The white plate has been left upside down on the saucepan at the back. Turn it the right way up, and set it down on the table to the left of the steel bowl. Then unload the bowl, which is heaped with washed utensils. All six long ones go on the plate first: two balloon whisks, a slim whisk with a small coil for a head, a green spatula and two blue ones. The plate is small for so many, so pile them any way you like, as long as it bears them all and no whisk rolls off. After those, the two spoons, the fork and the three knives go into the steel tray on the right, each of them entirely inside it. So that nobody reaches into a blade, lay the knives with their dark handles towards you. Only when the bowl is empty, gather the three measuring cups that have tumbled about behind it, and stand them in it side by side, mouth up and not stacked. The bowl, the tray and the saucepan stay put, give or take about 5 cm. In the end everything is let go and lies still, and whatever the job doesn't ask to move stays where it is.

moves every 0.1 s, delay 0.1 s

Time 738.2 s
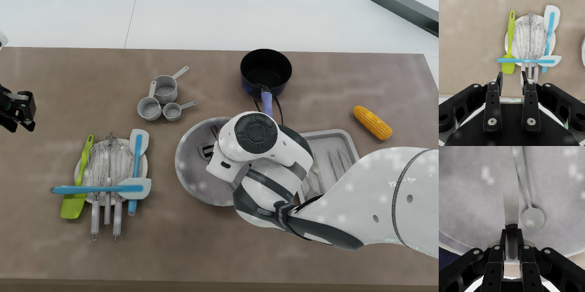C563 R504678338487592537406500467016e580564238 L403625320500600500600500504033e400559200

R530446485499515500490
R535464482499529500490
R539479479499539500490
R542486480500544499490
R545489481500545499490
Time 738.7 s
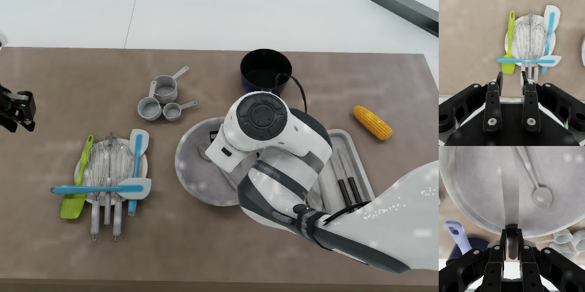C563 R514667335500592538400500501016e586560229 L403625320500600500600500504033e400559200

R547488483501546499490
R548486484502546499490
R547484486502546499490
R546483487502546499490
R545483488502547499490
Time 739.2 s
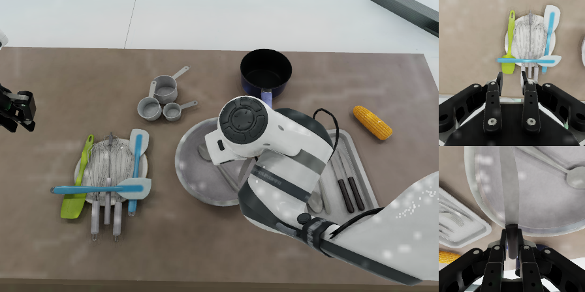C563 R528668329522593530419500558016e587559227 L403625320500600500600500504033e400559200

R544484487502547499490
R542486485501547499490
R539489483499547500490
R537492482498547501490
R536494483498548502490
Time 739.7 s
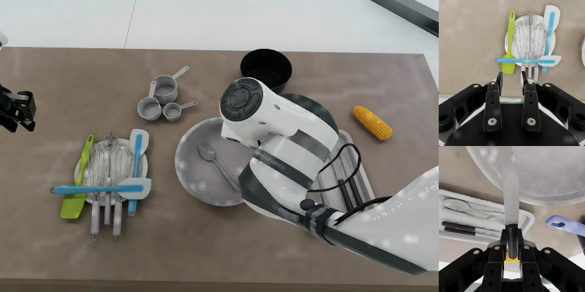C563 R544666325538591515466499594016e587559228 L403625320500600500600500504033e400559200

R535496484498548502490
R535496483498548502490
R534496483497548502490
R533496482497548502490
R532496482497548502490
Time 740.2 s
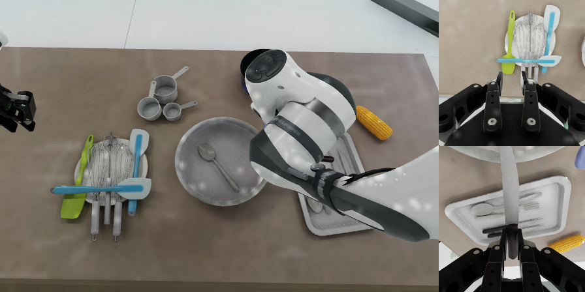C563 R559667321540591491527497596016e588560231 L403625320500600500600500504033e400559200

R531496481498548503490
R530496481498548503490
R529497480498548503490
R527499480497548503490
R525505480497545503490
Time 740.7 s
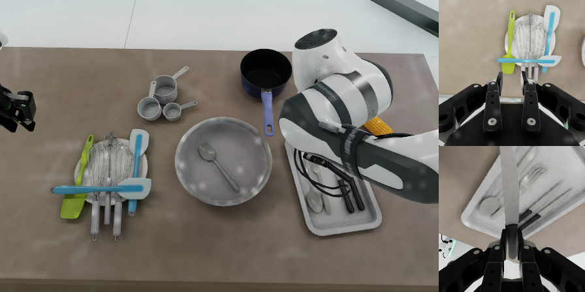C563 R572669318528592472577496563016e591560234 L403625320500600500600500504033e400559200

R524510479498542504490
R525526477498539504490
R525540477499537504490
R515533481499526504490
R505519484499516504490
